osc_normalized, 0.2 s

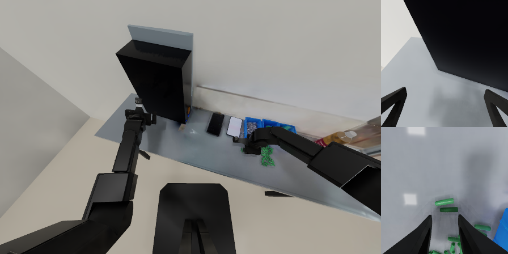R 438 -295 22, -2 -2 -100, 96 -26 -2, 34. L 608 288 146, 84 13 -53, 4 -98 -18, 99. Base. Camera 219 27 655, 51 0 -86, 0 -100 0

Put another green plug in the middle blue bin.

[-0.001, -0.004, -0.003, -0.003, 0.002, -0.001, 0.31, 0.000, 0.000, 0.000, 0.000, 0.000, 0.000, -0.98, 0.000, 0.000, 0.000]
